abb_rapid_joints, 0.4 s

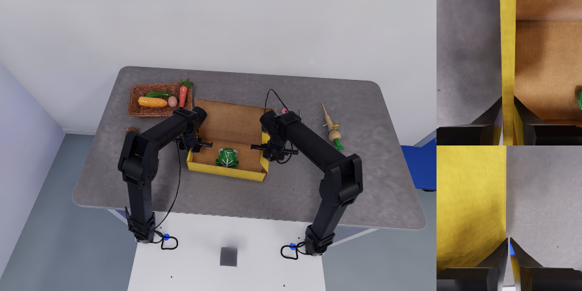R joints 27 103 84 -70 0 33, 296 -145 91, -2 -1 -100, -8 -100 1, 3. L joints -23 109 80 -58 -2 -16, 336 173 45, 4 1 -100, -9 -100 -2, 8. Camera -160 45 957, 50 2 -86, 7 -100 2
T_ROB_R: MoveAbsJ [27.4,103.0,84.0,-70.1,0.1,32.6], vmax, fine, tool0;
T_ROB_R: g_MoveTo 3.3;
T_ROB_L: MoveAbsJ [-23.4,109.0,79.7,-57.8,-2.4,-16.4], vmax, fine, tool0;
T_ROB_L: g_MoveTo 8.4;

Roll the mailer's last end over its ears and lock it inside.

T_ROB_R: MoveAbsJ [28.8,104.2,86.2,-70.8,0.6,34.8], vmax, fine, tool0;
T_ROB_R: g_MoveTo 68.0;
T_ROB_L: MoveAbsJ [-23.4,109.8,80.0,-58.7,-2.0,-16.5], vmax, fine, tool0;
T_ROB_L: g_MoveTo 0.0;
